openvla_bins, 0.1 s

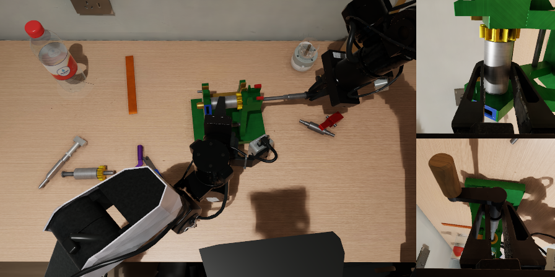R 218 -92 644, -37 26 89, 10 97 -23, 12. L 27 -67 636, 11 -85 51, 3 52 85, 25. Camera 683, 0 -37 -93

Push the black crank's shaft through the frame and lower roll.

126 128 128 128 128 128 0 127 128 130 128 128 128 0
